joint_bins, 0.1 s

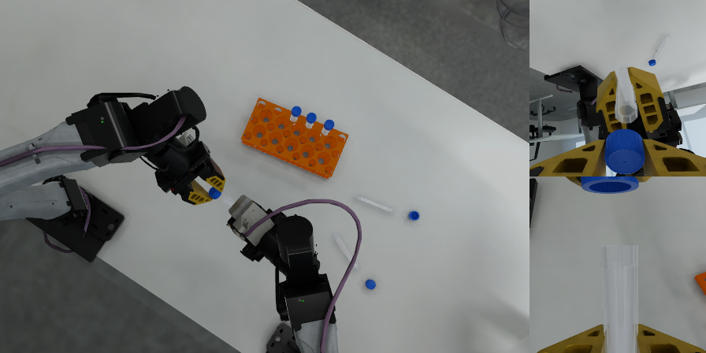R joints 44 73 41 -9 -31 -23, 190 -10 154, 11 82 -56, 99 -14 -1, 13. L joints -33 80 70 -56 42 -111, 196 51 218, -11 -73 -67, 94 -30 16, 20. Camera 211 -50 971, 8 5 -100, 55 -84 0

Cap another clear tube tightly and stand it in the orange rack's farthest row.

128 128 128 128 128 128 0 127 128 126 132 129 127 19
